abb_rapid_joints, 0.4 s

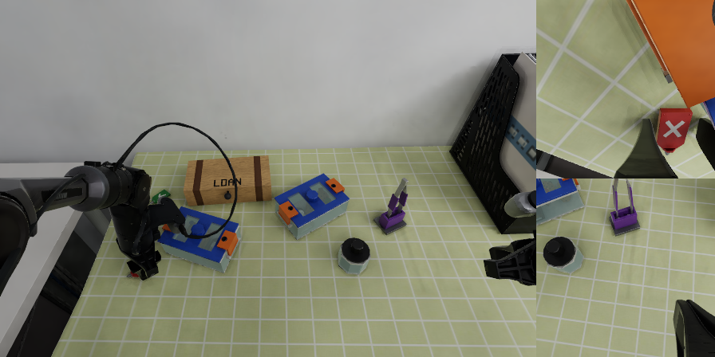R joints 4 50 -32 2 42 -4, 222 -278 165, 56 6 -82, 11 -99 0, 0. L joints -5 109 -58 10 53 42, 292 310 14, -13 17 -98, -79 -61 0, 39. Camera 13 42 567, 67 2 -74, 0 -100 -3
T_ROB_R: MoveAbsJ [3.7,49.9,-32.5,2.4,42.3,-3.7], vmax, fine, tool0;
T_ROB_R: g_MoveTo 0.0;
T_ROB_L: MoveAbsJ [-5.1,108.8,-58.2,10.2,52.8,41.6], vmax, fine, tool0;
T_ROB_L: g_MoveTo 39.0;

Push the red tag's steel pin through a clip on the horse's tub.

T_ROB_L: MoveAbsJ [-5.0,108.8,-58.2,10.2,52.6,41.5], vmax, fine, tool0;
T_ROB_L: g_MoveTo 11.6;
